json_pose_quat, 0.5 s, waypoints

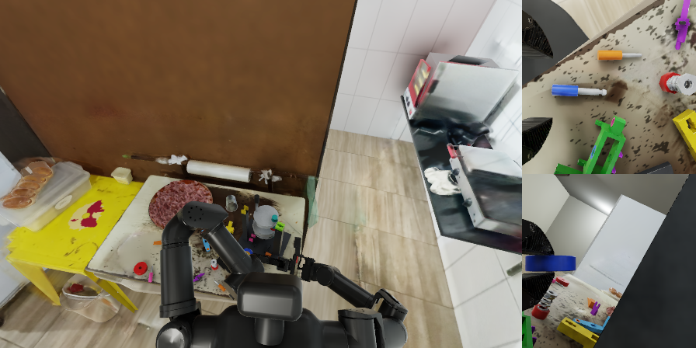R 364 58 139, 17 98 5, 49 -4 -87, 18. L 246 107 87, 20 11 -97, 75 -65 8, 64. Camera -121 26 1207, 68 1 -73, 4 -100 2
{"right": {"position": [0.364, 0.058, 0.139], "rotation": [0.684, -0.679, -0.116, -0.240], "gripper": 0.018}, "left": {"position": [0.246, 0.107, 0.087], "rotation": [0.008, -0.902, -0.417, -0.112], "gripper": 0.064}}

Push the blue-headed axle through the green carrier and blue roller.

{"right": {"rotation": [0.684, -0.679, -0.116, -0.241], "gripper": 0.000}, "left": {"position": [0.249, 0.096, 0.071], "rotation": [0.052, -0.912, -0.388, -0.121]}}
